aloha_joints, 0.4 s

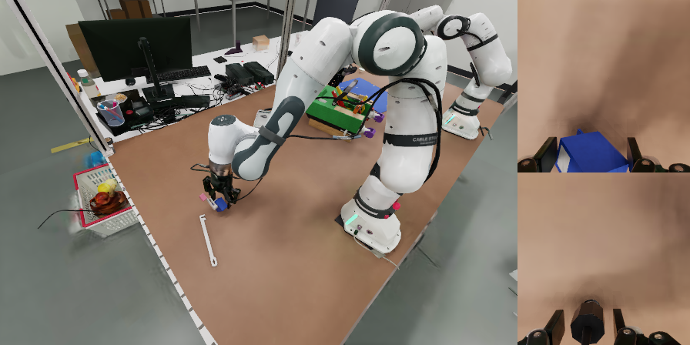R joints 13 53 15 -75 -16 126 -140, 686 -222 39, 0 0 -100, 13 99 0, 48. L joints 15 23 26 -131 -7 154 112, 380 921 36, -5 11 -99, -91 -42 0, 66. Camera -50 1170 752, 47 -48 -74, -66 -75 7
[0.267, 0.409, 0.457, -2.285, -0.125, 2.695, 1.952, 0.74, 0.222, 0.921, 0.268, -1.311, -0.281, 2.206, -2.444, 0.54]

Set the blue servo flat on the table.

[0.267, 0.407, 0.457, -2.287, -0.125, 2.695, 1.952, 0.90, 0.219, 0.921, 0.270, -1.310, -0.281, 2.204, -2.444, 0.09]
